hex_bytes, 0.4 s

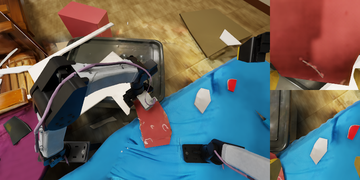R 356 249 219, 1 87 49, 100 0 -2, 94. L 23 561 195, 11 98 -17, -79 -1 -61, 94. Camera 574, 0 91 40, 100 0 0

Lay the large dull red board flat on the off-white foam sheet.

8008008008008008000007FD8047FF7F87F57F9109
